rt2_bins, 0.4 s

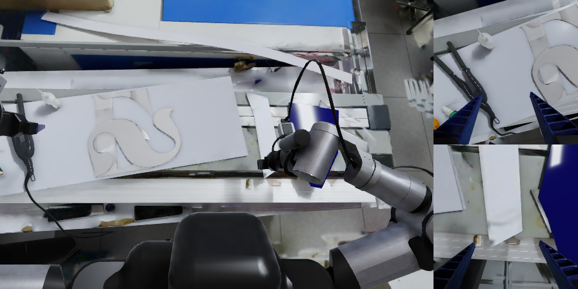R 299 -235 59, 16 3 -99, 8 -100 -2, 100. L 385 473 176, 37 -7 -93, -18 -98 0, 79. Camera 147 5 860, 26 -5 -96, -1 -100 5

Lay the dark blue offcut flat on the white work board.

0 122 92 128 127 134 118 9 128 128 128 128 128 128 60
